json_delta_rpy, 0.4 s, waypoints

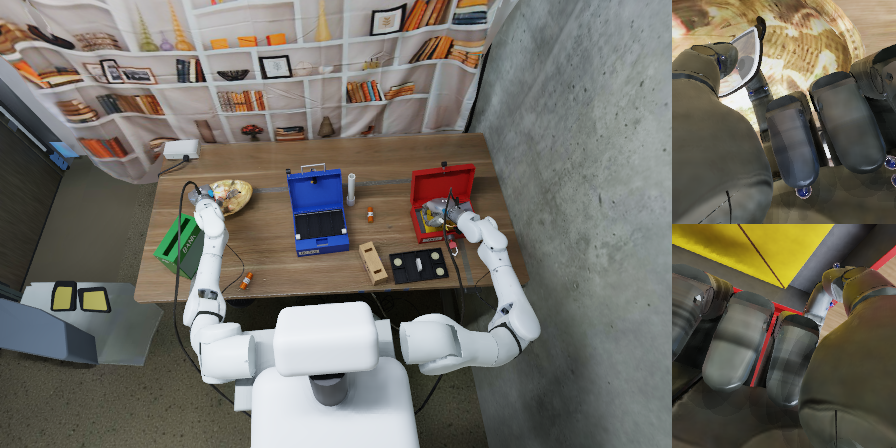R 528 -393 73, 2 17 -99, -99 10 0, 0, tips -46 -158 227, -48 -160 227, -27 -142 136, -6 -143 132, 16 -145 129. L 686 417 52, 10 -6 -99, 67 74 2, 2, tips -42 163 220, -42 173 222, -21 153 127, 0 156 123, 20 157 118. Camera -143 -14 1345, 47 -3 -88, -8 -100 -1

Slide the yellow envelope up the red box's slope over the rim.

{"right": {"position": {"x": 11.6, "y": 9.0, "z": -19.2}, "rotation": {"roll": 0.1, "pitch": 0.1, "yaw": -0.1}, "middle": {"middle_x": 0.0, "middle_y": 0.1, "middle_z": 0.1}}, "left": {"position": {"x": 0.0, "y": 0.0, "z": -0.1}, "rotation": {"roll": 0.0, "pitch": 0.0, "yaw": 0.1}, "grip": 0.00, "thumb": {"thumb_x": -0.1, "thumb_y": -0.3, "thumb_z": 0.2}, "index": {"index_x": 0.0, "index_y": 0.1, "index_z": 0.0}}}
